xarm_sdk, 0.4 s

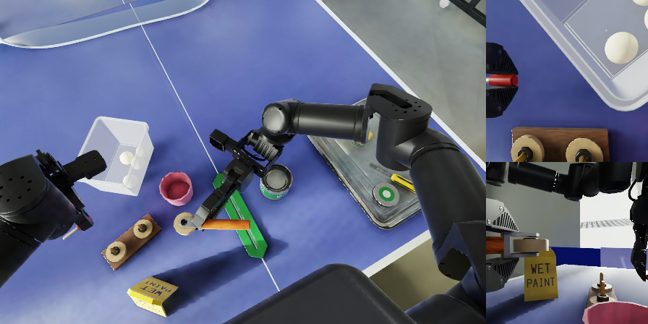R 318 28 134, -44 90 -1, 1 -1 -100, 33. L 478 297 60, -5 18 -98, -97 -24 0, 16. Camera 145 5 756, 39 -20 -90, -45 -89 0
right.set_servo_cartesian([318.2, 28.1, 133.7, -90.6, -0.1, 26.0])
right.set_gripper_position(259)
left.set_servo_cartesian([478.4, 296.7, 59.9, 179.8, 10.7, -75.8])
left.set_gripper_position(122)

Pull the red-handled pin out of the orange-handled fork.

right.set_servo_cartesian([318.1, 28.2, 133.8, -90.6, -0.1, 26.0])
right.set_gripper_position(0)
left.set_servo_cartesian([476.6, 306.5, 15.6, 180.1, 14.3, -75.0])
left.set_gripper_position(271)
